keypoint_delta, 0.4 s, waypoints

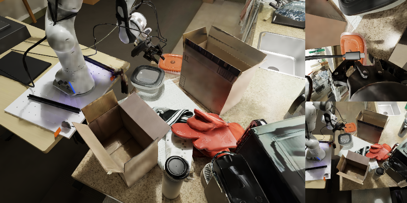R 50 797 1005, 68 70 -20, -68 71 19, 50. Camera 845, 0 77 64, 100 0 0

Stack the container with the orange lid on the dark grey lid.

R503508502504494495500502498
